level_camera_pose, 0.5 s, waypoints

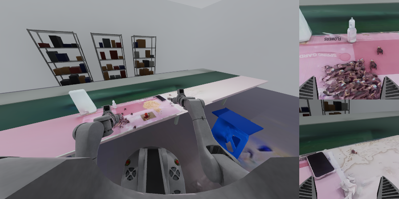R 253 442 749, 0 43 90, 100 -1 0, 119. L -302 480 514, -29 57 77, 94 0 35, 119. Base. Camera 549, 0 52 86, 100 0 0
R563610437500543590600499500119 L425620379471557577594500535119 B500500500

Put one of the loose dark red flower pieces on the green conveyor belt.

B524497473
